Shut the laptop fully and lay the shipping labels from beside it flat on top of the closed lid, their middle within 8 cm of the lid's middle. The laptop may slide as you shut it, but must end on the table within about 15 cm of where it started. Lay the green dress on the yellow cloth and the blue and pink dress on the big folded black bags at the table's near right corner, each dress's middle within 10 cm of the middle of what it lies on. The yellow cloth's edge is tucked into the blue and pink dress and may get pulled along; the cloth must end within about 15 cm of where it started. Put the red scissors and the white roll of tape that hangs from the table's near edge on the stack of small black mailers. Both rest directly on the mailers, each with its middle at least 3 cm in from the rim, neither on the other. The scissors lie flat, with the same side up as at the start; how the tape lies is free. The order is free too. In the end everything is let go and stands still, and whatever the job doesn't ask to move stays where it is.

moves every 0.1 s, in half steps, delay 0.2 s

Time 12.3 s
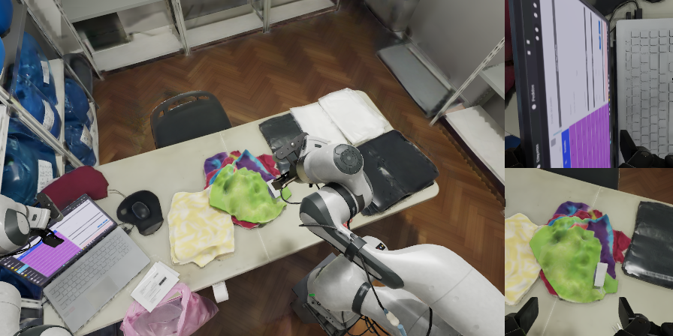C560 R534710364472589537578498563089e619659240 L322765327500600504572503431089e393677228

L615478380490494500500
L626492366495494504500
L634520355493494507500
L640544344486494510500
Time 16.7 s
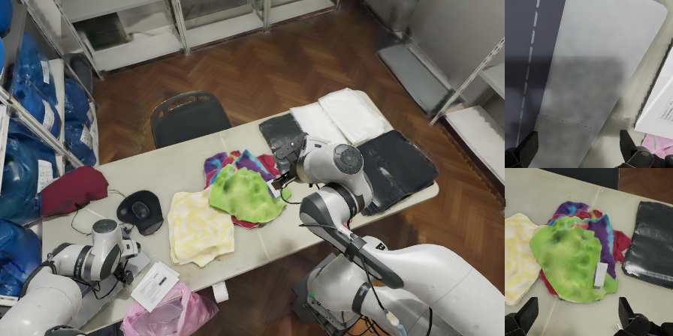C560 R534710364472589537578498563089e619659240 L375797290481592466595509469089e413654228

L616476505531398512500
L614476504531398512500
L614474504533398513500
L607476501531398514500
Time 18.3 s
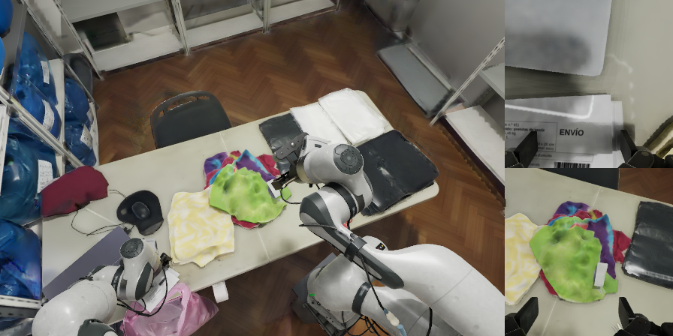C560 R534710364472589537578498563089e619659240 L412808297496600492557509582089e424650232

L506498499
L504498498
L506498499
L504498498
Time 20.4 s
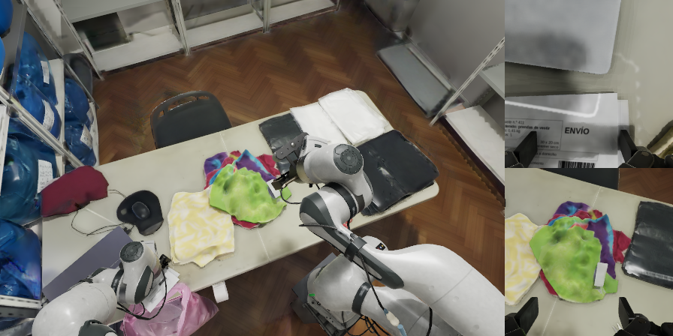C560 R534710364472589537578498563089e619659240 L411808295495600494555508583089e425650231

L462496457
L464496458
L464496458
L465496459
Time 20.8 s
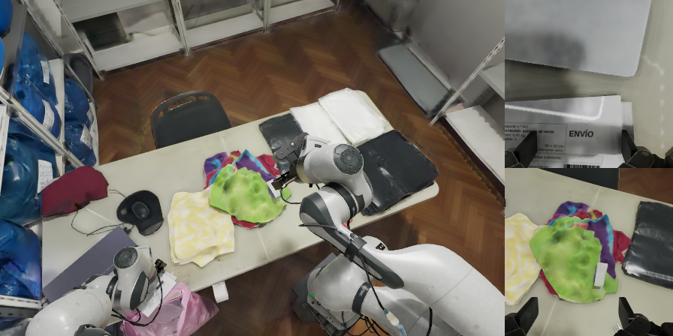C560 R534710364472589537578498563089e619659240 L407808290495600494554508584089e424648229

L465496459
L471496465
L474496470
L480496479
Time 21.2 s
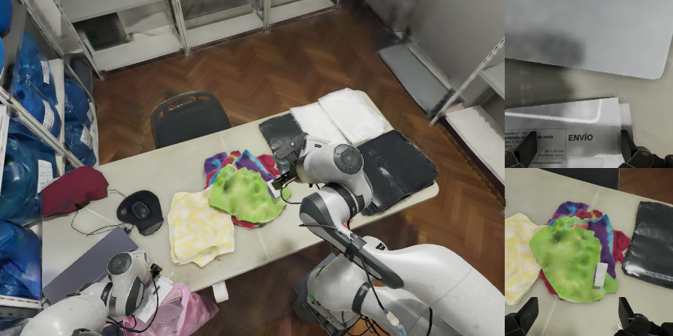C560 R534710364472589537578498563089e619659240 L404808286495600494554508584089e424648227

L484496484
L488482489
L490468493
L494432488497506501500
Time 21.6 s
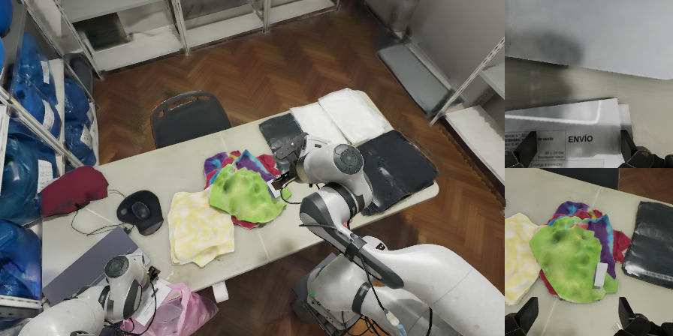C560 R534710364472589537578498563089e619659240 L403808284495600494554508584089e423647226

L499400487497508501500
L500396476491532513490
L500406461486556524490
L501426445480574532482
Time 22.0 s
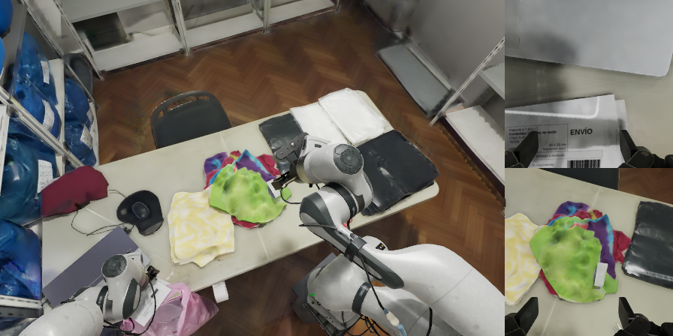C560 R534710364472589537578498563089e619659240 L403803284495600493556508582088e426644222

L504442435478584536490
L500452430477588537481
L493456429476588539490
L489460434476588542481
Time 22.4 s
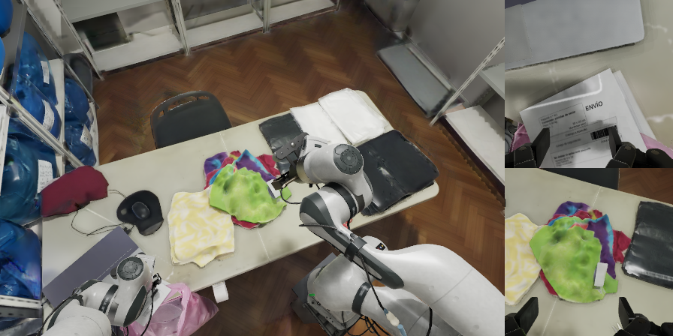C560 R534710364472589537578498563089e619659240 L404794277477597491579524556068e436638215

L488464440478586543490
L490476444488588538491
L491488443497590532500
L492506448502590526500
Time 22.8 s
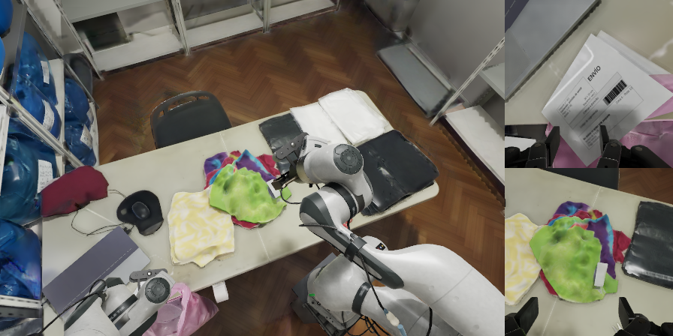C560 R534710364472589537578498563089e619659240 L406793267457590496589543511048e442635210

L499522453504592519500
L498524467505578513500
L499522477505566511500e483504507
L496516492503542507500
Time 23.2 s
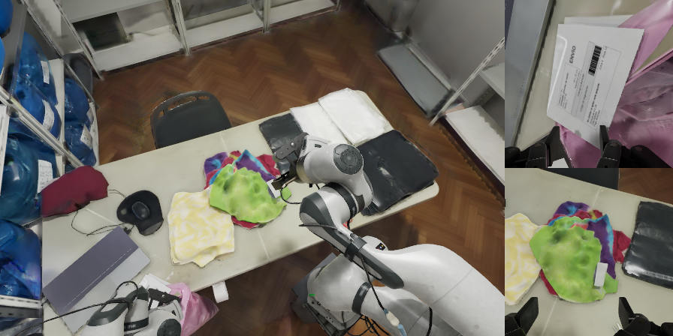C560 R534710364472589537578498563089e619659240 L406795259448584517580554474048e443634208

L489508505501520506500
L484500516502508504500
L479496520504502505500
L479494520
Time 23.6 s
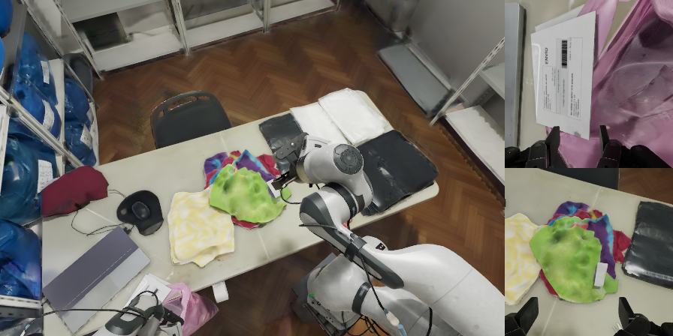C560 R534710364472589537578498563089e619659240 L408798255453583528571555457048e442634208

L478496518
L483496517
L490498515
L496500509
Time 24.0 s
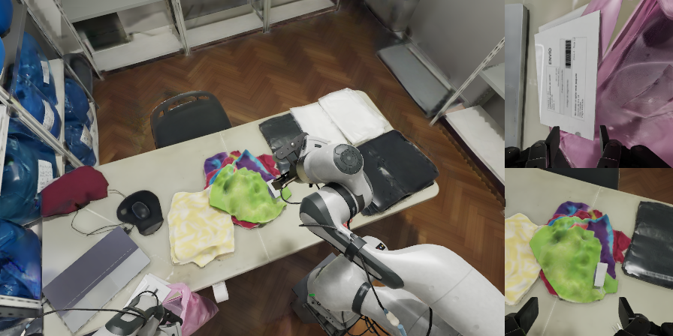C560 R534710364472589537578498563089e619659240 L406797256451582529570557458048e441634208

L501502506
hold
hold
hold
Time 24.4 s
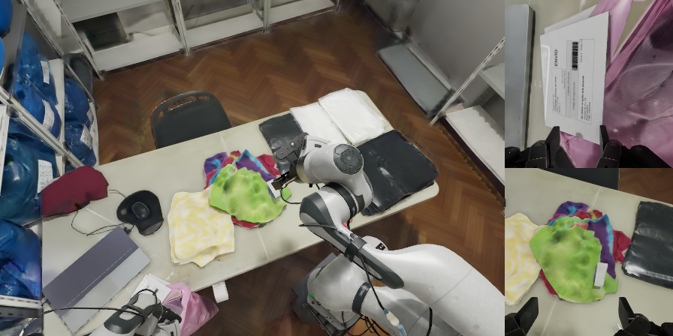C560 R534710364472589537578498563089e619659240 L405797257451582530570558458048e441635208

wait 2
L503502499500502500500
L507504500500504500500
L512512504500506500500
L517520504500508500500
L513530502
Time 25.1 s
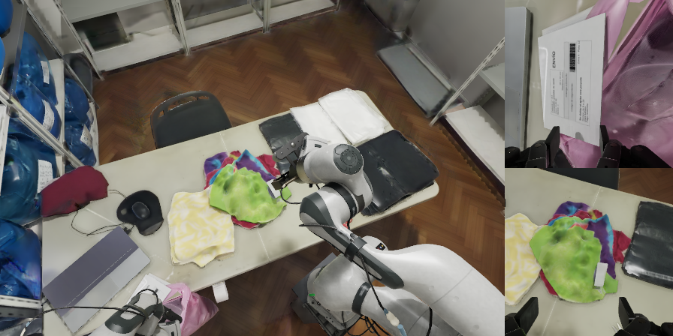C560 R534710364472589537578498563089e619659240 L406797258451582531569558457048e440635209

L511538502
L505540503
L503540507
L495534511
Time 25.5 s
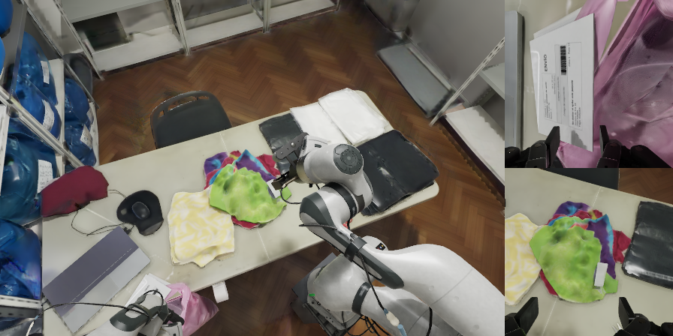C560 R534710364472589537578498563089e619659240 L407800258451581532567558455048e438636212

L490530515
L485524514
L482522512
L483518507
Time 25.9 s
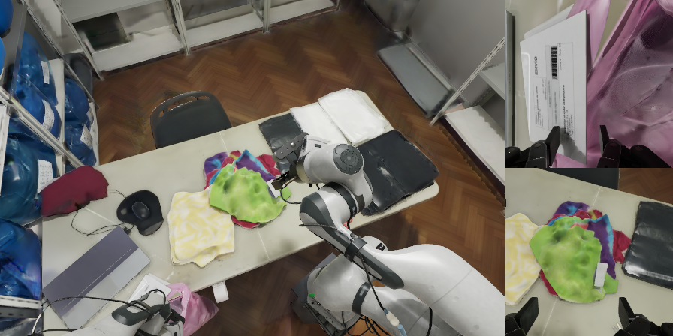C560 R534710364472589537578498563089e619659240 L406805259452581533567558454048e433639217

L485514504
L488510499
L492506497
L495504494498498499460
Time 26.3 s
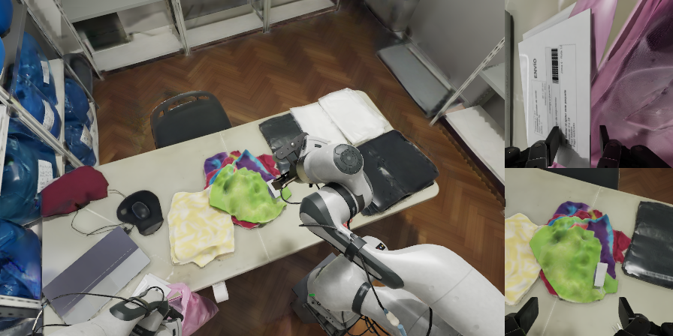C560 R534710364472589537578498563089e619659240 L404807261452582533568558454048e430641219

L495502494498498499460
L495502494498498499460
L496502492498498499460
L500506490498498499463
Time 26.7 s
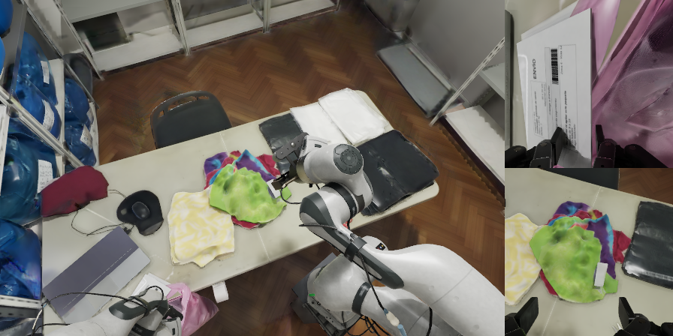C560 R534710364472589537578498563089e619659240 L404807262452581533568558455038e430641220

L501508488497498498465
L501508488497498498465
L501508488497498498465
L501508488
L501508488
L501508488
L501508488
L501506488
L501502488
L501496488
L501488488
L502480487
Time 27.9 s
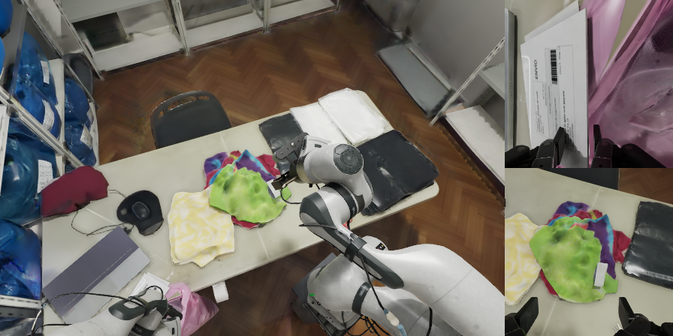C560 R534710364472589537578498563089e619659240 L403806262452581533567559455034e430641219

L503474485497498498467
L500458486497496501468
L497444486499492504470
L491422489502486511472
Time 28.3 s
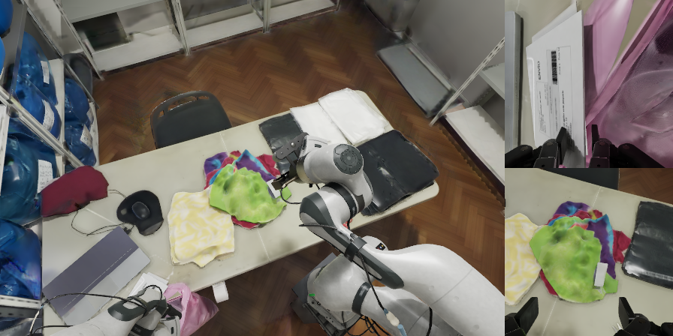C560 R534710364472589537578498563089e619659240 L403804263452581534567559455028e432640217

L486406493506484516475
L478394500508480520480
L473390501510476524485
L463396504511474530491
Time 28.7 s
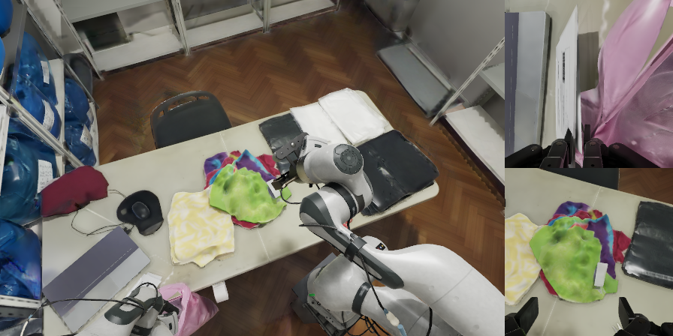C560 R534710364472589537578498563089e619659240 L399795265445577533566564462012e439636211

L456404511512474535495
L460420512510478531495
L470438508507484525495
L484460501503490517495
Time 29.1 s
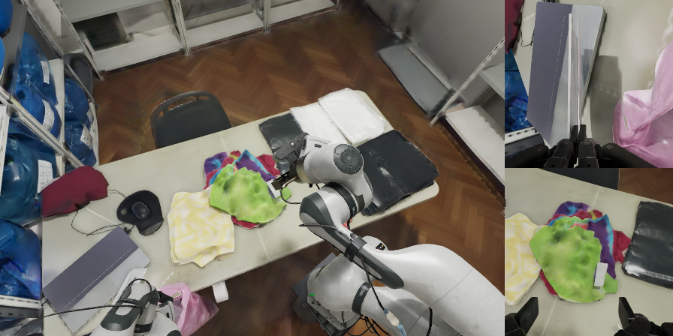C560 R534710364472589537578498563089e619659240 L392782269431566530561575475004e447633204

L492472497500494510495
L499480494498498506495
L502484494
L502484494
